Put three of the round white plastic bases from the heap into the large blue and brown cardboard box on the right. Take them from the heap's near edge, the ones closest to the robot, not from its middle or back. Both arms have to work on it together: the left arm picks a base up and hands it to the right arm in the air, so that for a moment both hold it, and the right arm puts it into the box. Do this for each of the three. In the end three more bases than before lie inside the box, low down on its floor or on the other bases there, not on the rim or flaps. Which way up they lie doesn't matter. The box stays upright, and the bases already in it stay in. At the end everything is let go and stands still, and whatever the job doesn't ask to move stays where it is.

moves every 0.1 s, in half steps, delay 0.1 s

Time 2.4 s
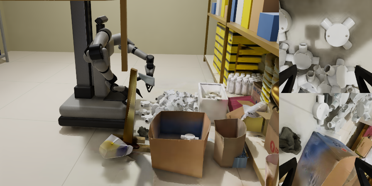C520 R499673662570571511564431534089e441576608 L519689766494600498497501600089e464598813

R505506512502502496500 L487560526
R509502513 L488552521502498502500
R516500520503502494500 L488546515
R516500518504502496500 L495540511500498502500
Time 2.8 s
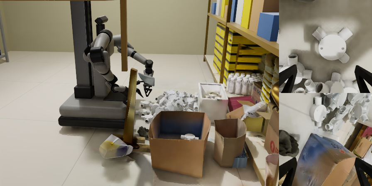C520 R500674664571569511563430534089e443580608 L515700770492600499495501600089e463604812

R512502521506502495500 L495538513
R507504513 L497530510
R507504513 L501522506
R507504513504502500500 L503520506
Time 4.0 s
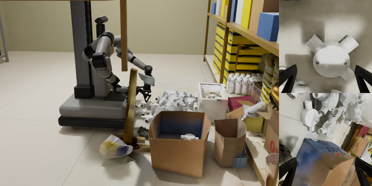C520 R505675669575566512561426529089e445588608 L514712771491600498494501600089e462613809

L505500508
L505500508
L505500508
L505500508
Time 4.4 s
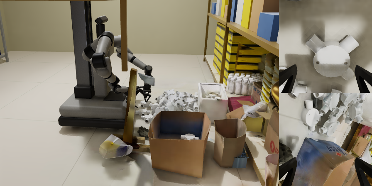C520 R505675668574566511561426529089e445588608 L514712771491600498494501600089e462613809

L503500506
hold
hold
hold
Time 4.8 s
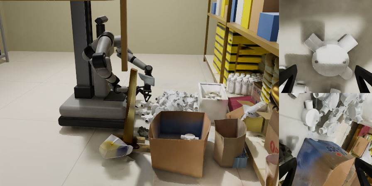C520 R505675669574566511561426529089e445589608 L514712772491600498494501600089e462614809

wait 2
R511506509506504499500 L503514508500502500500
R520510518510508499500 L506528515500506500500
R527512529512510497500 L503540508
R524518532514510499500 L495542494
R528520533516510498500 L495536488
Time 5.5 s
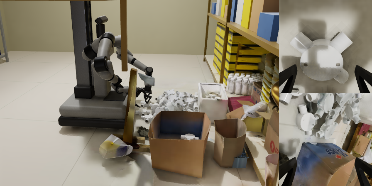C520 R509676673576564511562424519089e447595609 L515717775492600500497500600089e462617807

R526520533516512500500 L495528492
R528518539518514500500e498570514 L499518494
R529516543520514500500e492576519 L499514494
R525516548522514502500 L498508496
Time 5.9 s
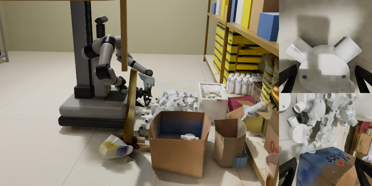C520 R517678679578561511561421504089e449606612 L515722774491600499497501600089e462621805

R524512552523514504500 L498504496
R534506551523516504500 L500500496500500500460
R535502549525516503500 L500500498500500500460
R535500549525516505500e492568539 L500500498500500500460
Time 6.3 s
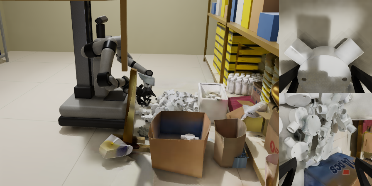C520 R523679689578561513562423485089e449619618 L515723774491600499497501600070e462622804

R533496549525516505500e491568543 L500500496500500500460
R532492551527514509500 L500500496500500500460
R534486553529514509500 L500500496500500500460
R539480546527514509500 L500492496
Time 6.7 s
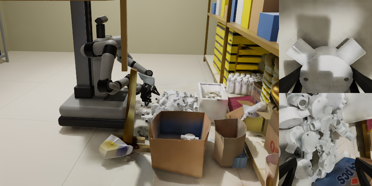C520 R531678697577562515562430465089e449631626 L515723774491600499497501600064e462622805

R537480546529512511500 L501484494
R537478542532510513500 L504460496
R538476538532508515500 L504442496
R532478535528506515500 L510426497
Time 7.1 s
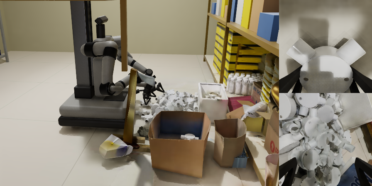C520 R539673705574564521563444446089e451638634 L514718773490599498497501600063e462619806

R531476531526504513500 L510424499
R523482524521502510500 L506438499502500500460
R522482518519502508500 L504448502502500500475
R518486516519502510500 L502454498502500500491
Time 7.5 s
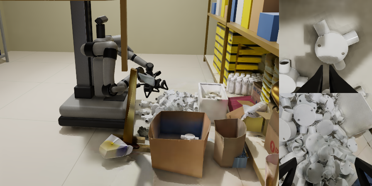C520 R545668710570565530565459435089e454642640 L516705772491600498497501600005e463609810

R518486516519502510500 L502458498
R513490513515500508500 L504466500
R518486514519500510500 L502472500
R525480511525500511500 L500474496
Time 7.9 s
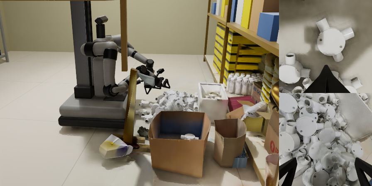C520 R549664713567564537566472430089e455643643 L517698772491600499497501600000e463603812

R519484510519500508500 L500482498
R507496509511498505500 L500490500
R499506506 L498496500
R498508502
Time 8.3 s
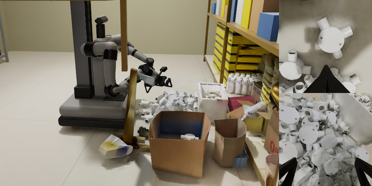C520 R552661714564563544567483428089e456644646 L517695772491600499497501600000e464601813

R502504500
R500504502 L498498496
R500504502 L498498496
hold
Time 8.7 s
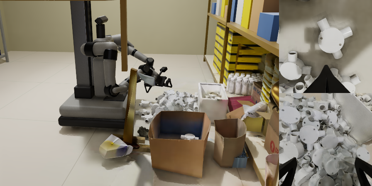C520 R552661714564563544567483427089e456644646 L517695772491600499497501600000e464601813

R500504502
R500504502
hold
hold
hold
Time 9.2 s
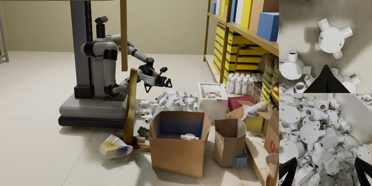C520 R552662714563564544567484428089e456644646 L517695771491600499497501600000e464601813

L496508504500510498540
L491516507499522494540
L489524507497528492540
L485528508497528494540
L485532512497526494540
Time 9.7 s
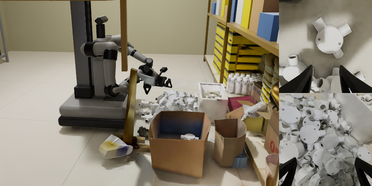C520 R552662714563564544567484428089e456644646 L516697773496600500511500599048e463602813

L487534507498526496534
L487538505498520498518
L492538501498514498507
L494528501498510500500
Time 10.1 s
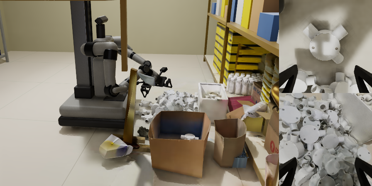C520 R552662714563564544567484428089e456644646 L514704775499600500527500596087e460607813

L496524500
L498522502
L498520500
L496518500
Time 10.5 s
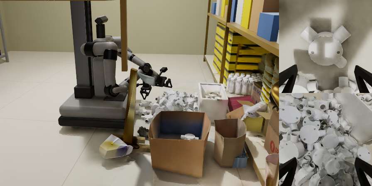C520 R552662714563564544567484428089e456644646 L514708774500600500530501595088e460611811

L496518502
L494520501
L494520501
L494514501
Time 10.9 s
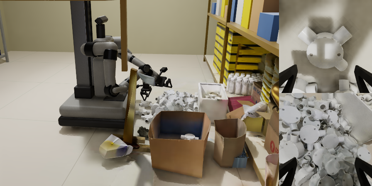C520 R552662714563564544567484428089e456644646 L515710775500600500530500595088e460613810

L494508501
L494504501
L494504501
L496504502
L494504503
L494504503
L496504500
L496504500
L496504502
L496504502
L496504502
L496502502
L490518503
L486532503
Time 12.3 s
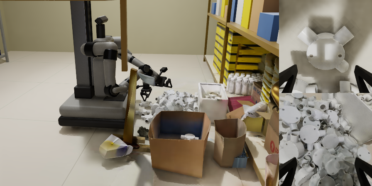C520 R552662714563564544567484428089e456644646 L515711775500600499530500595088e459615810

L486546501
L487548495
L493540495
L495532494
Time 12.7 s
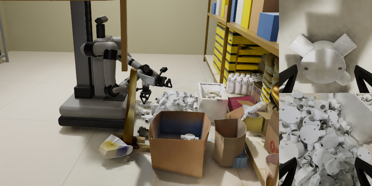C520 R552662714563564544567484428089e456644646 L513718775500600500530500595088e459619808

L496524496
L496518496
L498510498
L496506498
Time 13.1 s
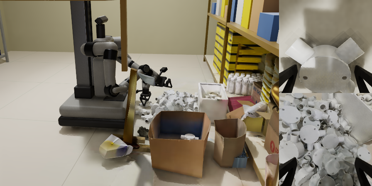C520 R552662714563564544567484428089e456644646 L513722775500600500530500595088e459622806

L496504500500500500460
L496504500500500500460
L496506500500500500460
L494506501500500502460
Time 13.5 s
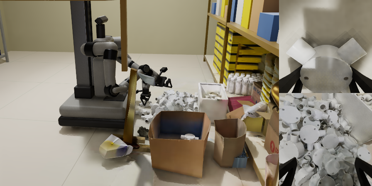C520 R552662714563564544567484428089e456644646 L514722775500600500530500595064e459622806

L494506501500500502460
L494504501500500502460
L494504501
L494504499
L496504498
L496504500
L496496498
L496490498
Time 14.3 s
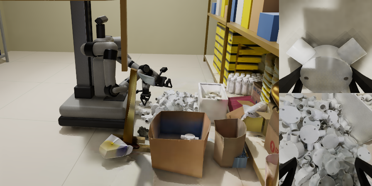C520 R552662714563564544567484428089e456644646 L514722775500600500530500595064e459621806

L498466498
L500442498
L504420500
L513408505
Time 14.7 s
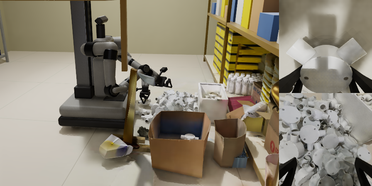C520 R552662714563564544567484428089e456644646 L512715772498600498529502596064e459617809

L515410504
L513418505
L509444505
L509464505
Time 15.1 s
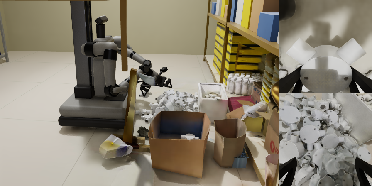C520 R552662714563564544567484428089e456644646 L513699772498600499530502595064e461605813

L504482504
L504490500
L504496502
L504498502
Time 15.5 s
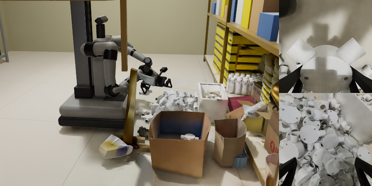C520 R552662714563564544567484428089e456644646 L514695772498600500530501595064e462601814

L504498500
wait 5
R506492503508500503500 L507490487492494503490
R515482506517500506500 L511480475487488505490
R521474510525498509500 L522472465481484506490
R520474514529498511500 L526468465481484506490
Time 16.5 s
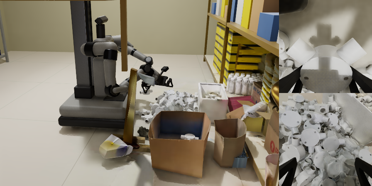C520 R554659715561562549568490427089e457645648 L515692768496600493525508597064e463601813

R519474512531498511500 L528464461477482507490
R517474512531496511500 L528460457477482507490
R517474508533496511500 L529458455475482509490
R517472506535496510500 L531456452473482509490
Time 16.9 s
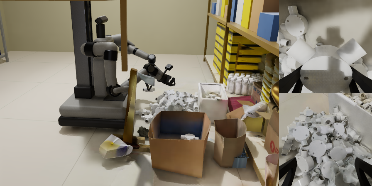C520 R558654716556555562569511429089e459646651 L521685760493597476511524596064e465600812

R514472502535496508500 L533454452471480509490
R514474502535496508500 L531454450471480511490
R508484501523498506500 L519472470483488506490
R506484499523496504500 L521470470483488506490
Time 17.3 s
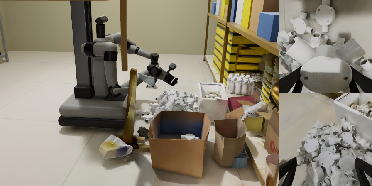C520 R561649716552542574570530435089e459647655 L527676751491590458497542591064e468600811

R506478497531494505500 L528462461475484511490
R507486493525498503500 L527468469481486506490
R504486498525496503500 L527466467481488506490
R504478498531494505500e500502502 L526458459475484511490
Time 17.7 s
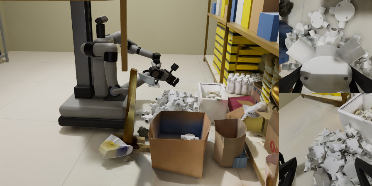C520 R563646715549530582571541443089e459648656 L531669745491583445486554583064e471601809

R507484489523498504500 L525468469481488508490
R505486489522496502500 L527466469481488506490
R503480490530494501500 L528460461473484511490
R504486485524498501500 L525468467479488508490
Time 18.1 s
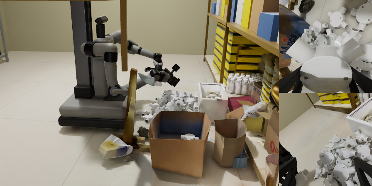C520 R564642714545516588572552454089e459648657 L536661738492573432475565572064e473601808

R499486490524496501500 L527466469479488508490
R499480488532492501500 L530458463475486513490
R502488486524496501500 L525468471481490510490
R500490486524496501500 L527466471481490508490
